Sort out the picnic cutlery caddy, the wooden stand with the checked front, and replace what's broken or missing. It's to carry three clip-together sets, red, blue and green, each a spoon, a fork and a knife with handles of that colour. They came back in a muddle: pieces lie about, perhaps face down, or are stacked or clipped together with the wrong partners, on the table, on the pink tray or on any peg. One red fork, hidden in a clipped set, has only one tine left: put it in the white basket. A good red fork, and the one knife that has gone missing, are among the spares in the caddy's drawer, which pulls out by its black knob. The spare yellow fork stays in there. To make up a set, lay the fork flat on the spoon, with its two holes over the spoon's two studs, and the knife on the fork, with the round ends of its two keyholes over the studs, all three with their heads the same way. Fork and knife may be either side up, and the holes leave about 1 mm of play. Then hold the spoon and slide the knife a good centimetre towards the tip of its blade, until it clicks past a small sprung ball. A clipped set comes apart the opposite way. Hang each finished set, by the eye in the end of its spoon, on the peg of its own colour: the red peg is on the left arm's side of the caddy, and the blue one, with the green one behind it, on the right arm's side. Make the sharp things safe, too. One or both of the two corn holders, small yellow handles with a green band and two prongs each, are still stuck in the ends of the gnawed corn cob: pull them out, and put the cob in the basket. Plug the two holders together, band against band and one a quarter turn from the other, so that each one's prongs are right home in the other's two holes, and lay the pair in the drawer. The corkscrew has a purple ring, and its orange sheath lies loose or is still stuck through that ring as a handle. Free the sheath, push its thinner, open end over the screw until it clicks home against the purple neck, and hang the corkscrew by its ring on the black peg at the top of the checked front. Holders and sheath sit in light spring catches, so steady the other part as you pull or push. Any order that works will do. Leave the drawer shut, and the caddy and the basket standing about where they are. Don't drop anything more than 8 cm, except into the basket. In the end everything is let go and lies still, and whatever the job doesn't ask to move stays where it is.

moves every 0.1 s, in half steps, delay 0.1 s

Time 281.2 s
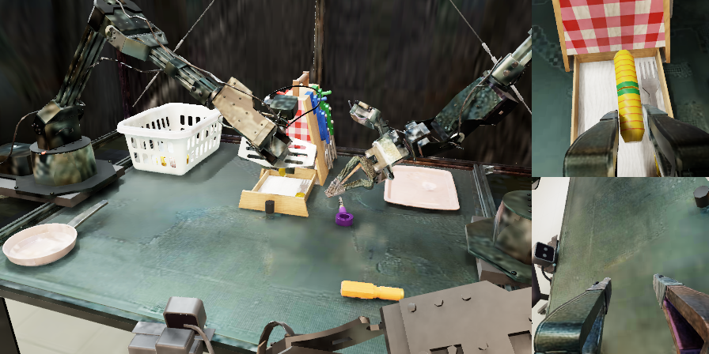C523 R526580422412547496524552582036 L510589472527560575594499467019

L502510507
L504504509
L502498507
L502494507
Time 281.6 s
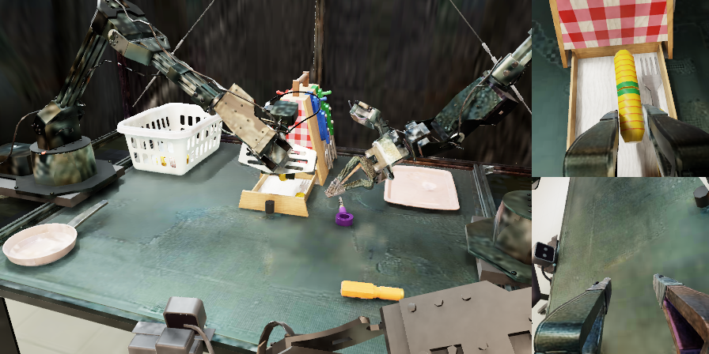C523 R526580422412547496524552582036 L510591472527560575594499467019

L502492509
L504492509
L502492507
L502494507
L500496506
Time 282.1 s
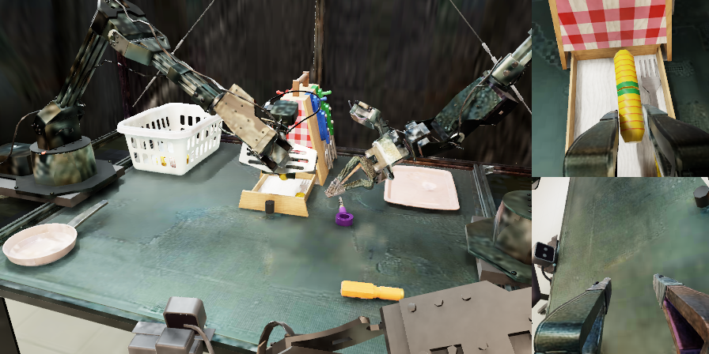C523 R526580422412547496524552582036 L510590472527559576594499467019

L499498504
hold
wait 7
L500516500
L499530504
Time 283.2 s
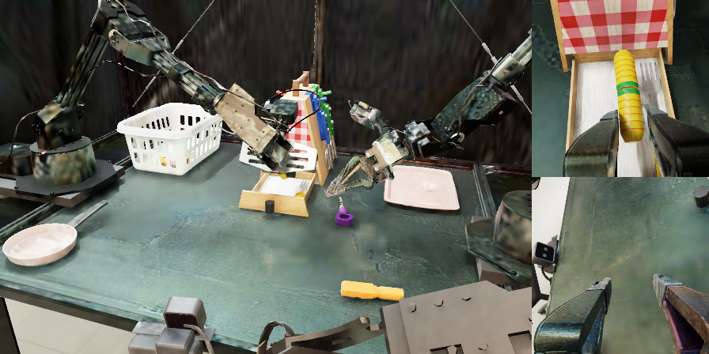C523 R526580422412547496524552582036 L510590473527559576595498468019

L501538502
L500528502
L499524504
L499522504
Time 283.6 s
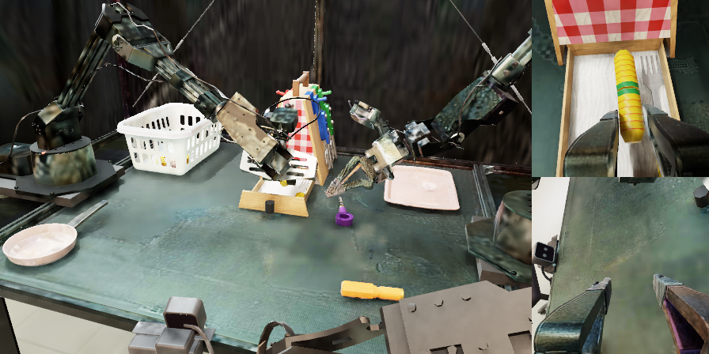C523 R526580422412547496524552582036 L510594473527559576595498468019

L499524504
L499524504
L499522506
L499522506
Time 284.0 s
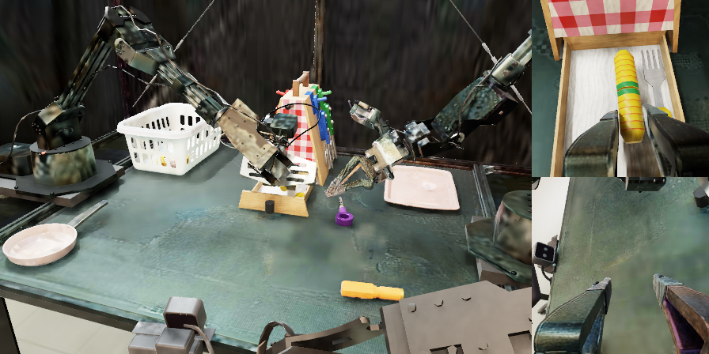C523 R526580422412547496524552582036 L510597473527559576595498468019

L499518504
L499514504
L500508502
L500506502
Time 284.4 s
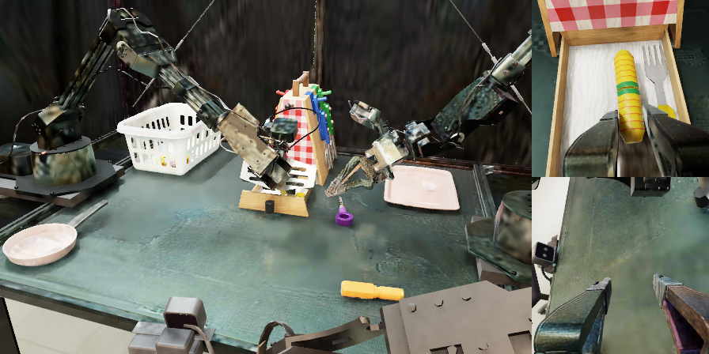C523 R526580422412547496524552582036 L510599473527559576595498468019

L500506502
L500504502
hold
hold
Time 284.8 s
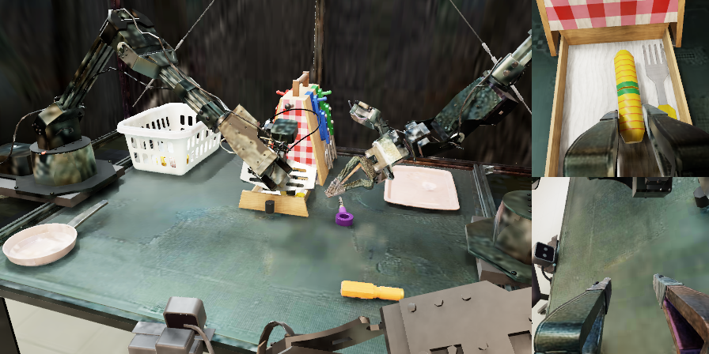C523 R526580422412547496524552582036 L510600473527559576595498468019

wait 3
L500500502498498500514
L500500502500498500512
L500500500500500500509
hold
hold
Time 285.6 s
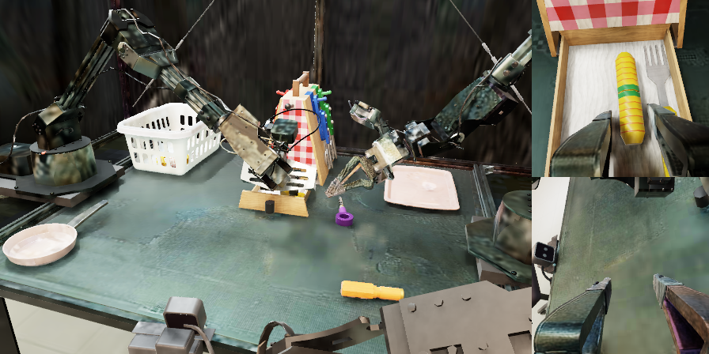C523 R526580422412547496524552582036 L510600474527559576595498468030

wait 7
R500498500500500500469 L499486496500500500510
R502500500500500500469 L498474491500500500510
R502500500500500500482 L496464491500502500506
L499452487
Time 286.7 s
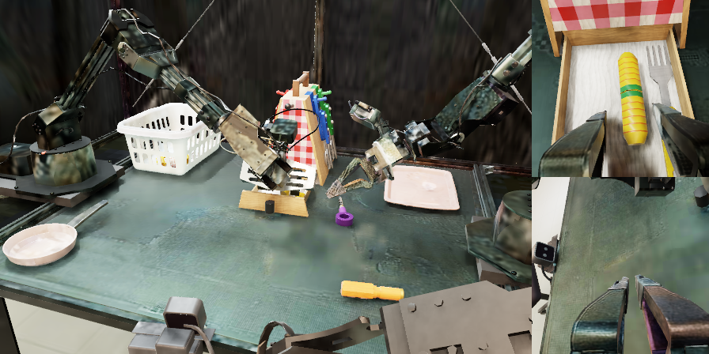C523 R526580422412547496524552582004 L510600474526559577595499469039

L502432474499506498500
L503418464498508500500
L504416460497510497500
L511438439497518495500
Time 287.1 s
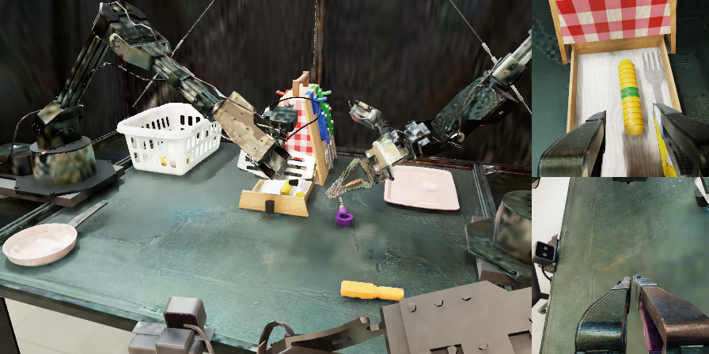C523 R526580422412547496524552582002 L509592470527559576594501466039

L517462424497526497500
L518478414497530497500
L521480408497532497500
L521484410497532497500
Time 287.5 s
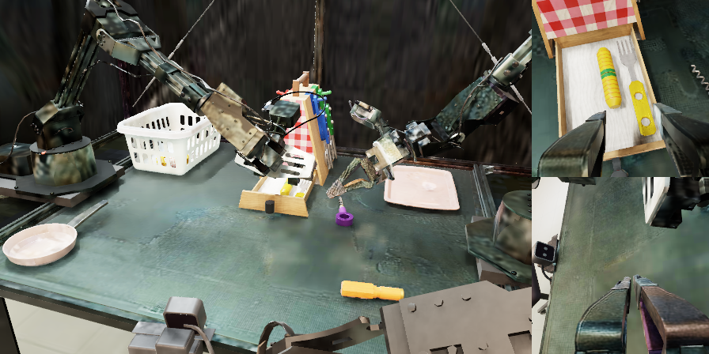C523 R526580422412547496524552582002 L510588458537560571588501453039

L520488414497530497500
L520492414498530500500
L518496412500532500500
L518496414498532500500
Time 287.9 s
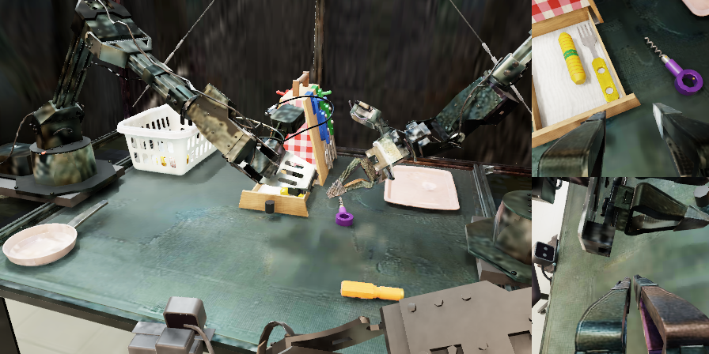C523 R526580422412547496524552582002 L513587442550561561577500436039

L518496412498532500500
L519496410498532500500
L518496414498530500500
R492508516509508498500 L518494412498530500500
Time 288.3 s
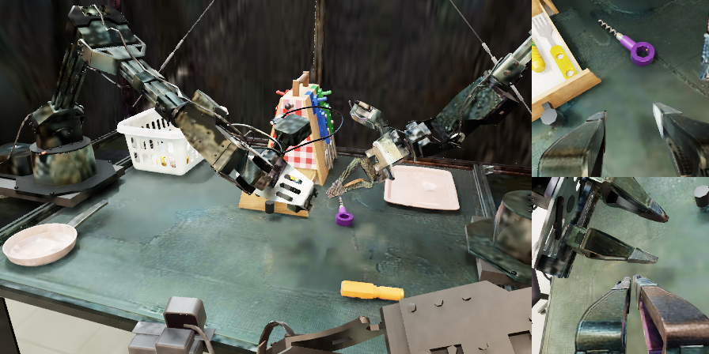C523 R526580422412547496524552582002 L515588428560562551564500423039

R488518532516514494500 L517494409499532498500
R485524535519518490500 L516494411496530499500
R481524536519518490500 L517492409496532499500
R476522539518520492500 L517494409498532500500
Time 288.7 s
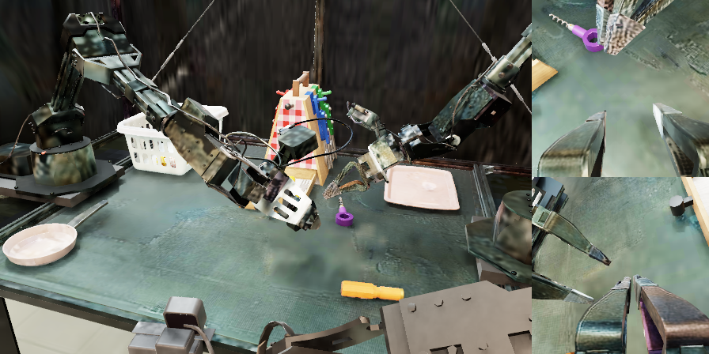C523 R525583427414550508533542584002 L517588416567562541552501414039

R476520539518520492500 L516492413498530500500
R475520533518522492500 L515492409496530499500
R472520530518522492500 L515490407496532499500
R471518524518522494500 L516490413496530499500
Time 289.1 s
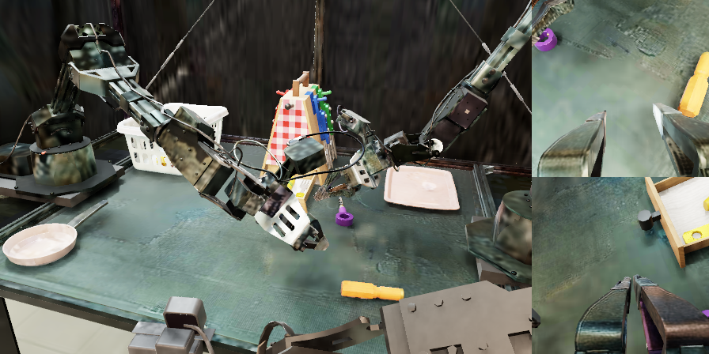C523 R522588434419553526545528585002 L519589401572563528535501407039

R466520522522524493500 L525488424494536499500
R460524521527528492500 L537490435494540499500
R454528517527530492500 L552490457494544499500
R454528517529532493500 L563488481494542499500
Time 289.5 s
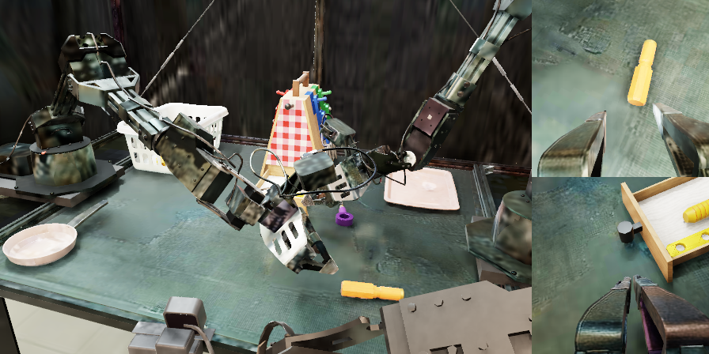C523 R517593439428552545559512580002 L523590389576565510513501401039

R471528532522524493500 L572486500494542499500
R486524546515516498500 L574486508494540499500
R501516562506508500500 L550506506492526498500
R509510570 L527526501492510498500
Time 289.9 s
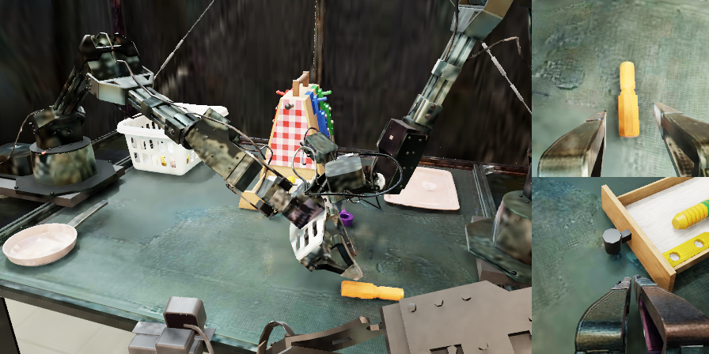C523 R513599445437549560569499572002 L533591389575565491488500401039

R514502576 L508520492494504499500
R517500579 L499508487
R516500560 L501492490
R515498562 L501490490
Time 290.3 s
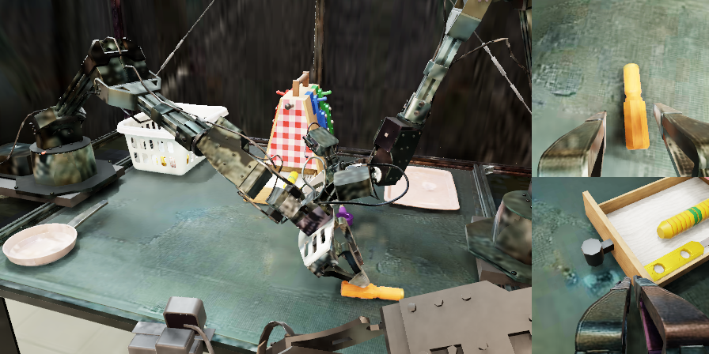C523 R516600459438548562570499571002 L535595389575566488486499401039

R515498564 L500488492
R512496557 L500488492
R513494563 L500490492
R510494560 L502488492
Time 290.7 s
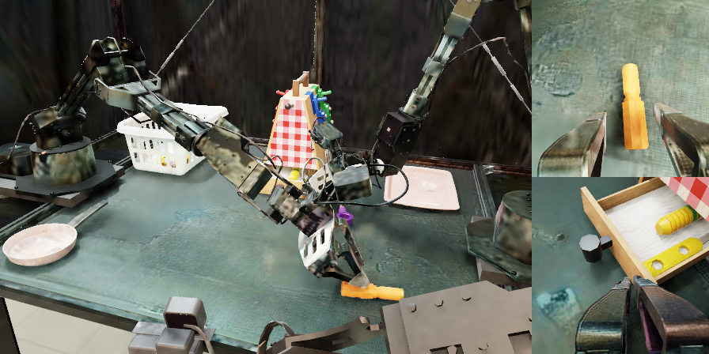C523 R519601469438549562570499571002 L535596389575565487485498401039

R512494559 L501490496
R509494554 L502490499
R506494543 L502490499
R501494535 L502492499
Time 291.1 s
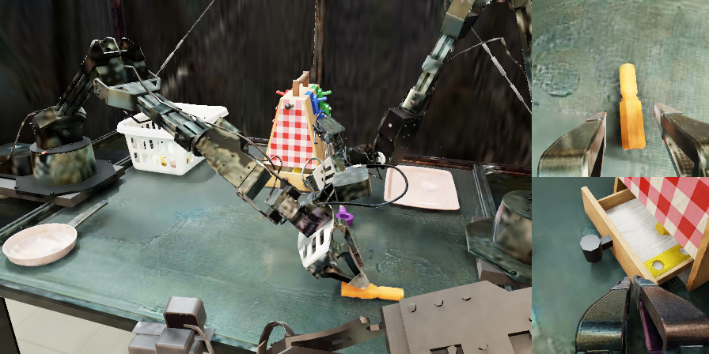C523 R522601479438549561570499571002 L535595389575565487485498401039

R501494529 L502492499
R500492525 L502492499
R500492516 L502492499
R500492516 L502492499
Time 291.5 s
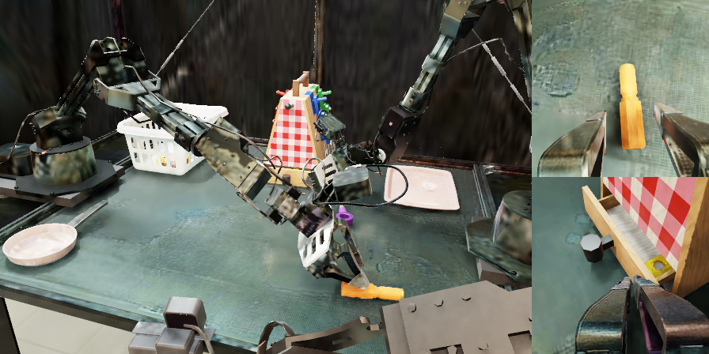C523 R523601483438549561570498572002 L535595388575565487485498401039

R498492518 L502494499
R499492520 L500494500
R498492522
R498492516
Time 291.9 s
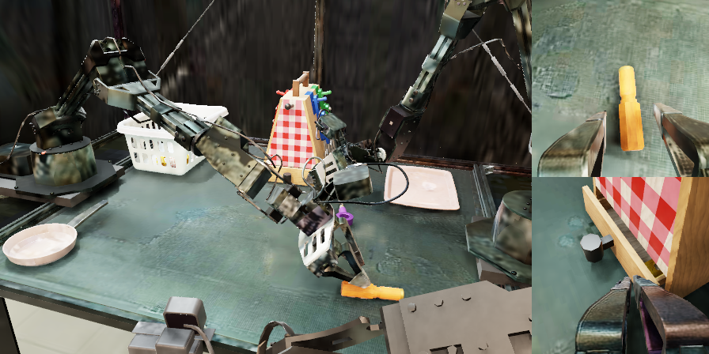C523 R524601485438549561569498572002 L535595388575565487485498401039

R496492509
R495490505
R497492505
R497492505
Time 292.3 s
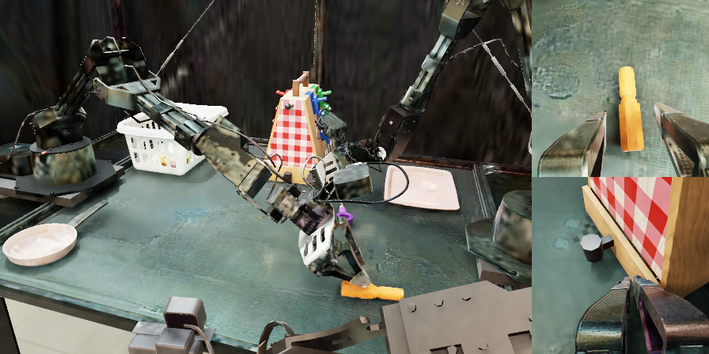C523 R524601486438549561570498572002 L535594388575565487485497401039

R495492505
R497492505
R497494503
R498494501
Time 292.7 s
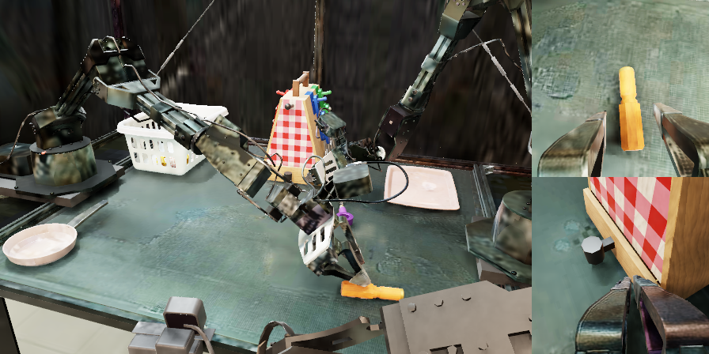C523 R523601487438549561570499572002 L535594388575565487485498401039

R498494501
R500496500
hold
R500496500
R500496500
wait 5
R517486482500500500529 L499518498
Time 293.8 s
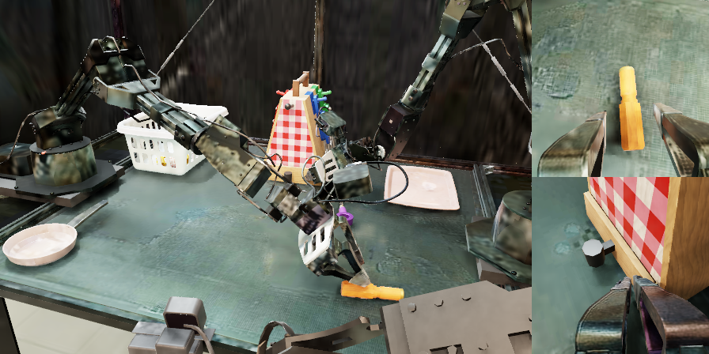C523 R523600487438548561570499572002 L535594388575565487485498401039

R535470461500500500529 L497534495
R536472462500500500518 L495540495
R524488477529476468500 L493556496
R510502486557452438500 L492572500
